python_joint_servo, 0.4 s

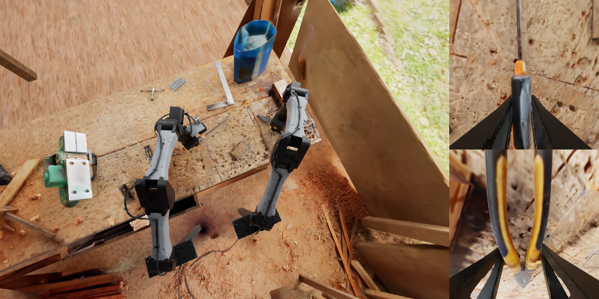R joints -37 148 135 -82 -1 108, 383 -481 28, -6 7 -100, -57 81 9, 57. L joints -24 147 132 -69 19 45, 448 -65 31, -5 -34 -94, -94 -30 16, 28. Camera 141 -98 871, 25 -10 -96, -37 -93 0
right.servo_j([-0.642, 2.588, 2.362, -1.434, -0.025, 1.882])
right.gripper.move(0.057)
left.servo_j([-0.425, 2.574, 2.306, -1.203, 0.338, 0.793])
left.gripper.move(0.028)

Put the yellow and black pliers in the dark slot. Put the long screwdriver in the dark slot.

right.servo_j([-0.479, 2.102, 1.781, -1.286, 0.012, 1.408])
right.gripper.move(0.016)
left.servo_j([-0.404, 1.975, 1.554, -0.828, 0.172, 0.194])
left.gripper.move(0.000)
